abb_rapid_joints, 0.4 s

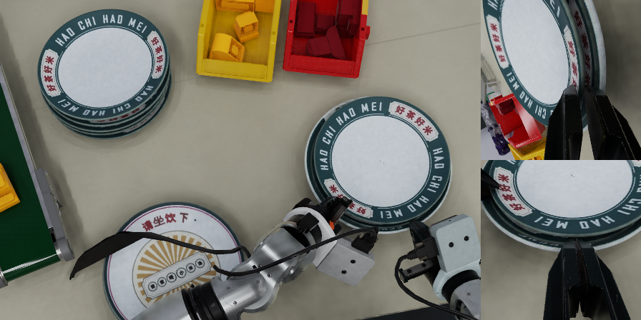R joints 2 -34 -31 -24 21 52 38, 290 -265 50, 85 25 -47, 28 -96 0, 0. L joints -65 -2 -58 20 49 20 -48, 330 -164 52, 49 -56 -66, -44 50 -75, 7. Camera 79 -9 914, 36 -3 -93, -10 -100 0
T_ROB_R: MoveAbsJ [2.1,-34.1,-31.1,-23.6,20.8,52.2,38.1], vmax, fine, tool0;
T_ROB_R: g_MoveTo 0.0;
T_ROB_L: MoveAbsJ [-65.3,-2.2,-58.2,19.8,49.0,20.0,-48.3], vmax, fine, tool0;
T_ROB_L: g_MoveTo 6.6;

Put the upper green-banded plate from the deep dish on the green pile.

T_ROB_R: g_MoveTo 0.1;
T_ROB_L: MoveAbsJ [-61.3,2.3,-58.4,8.5,51.6,22.7,-47.7], vmax, fine, tool0;
T_ROB_L: g_MoveTo 0.0;
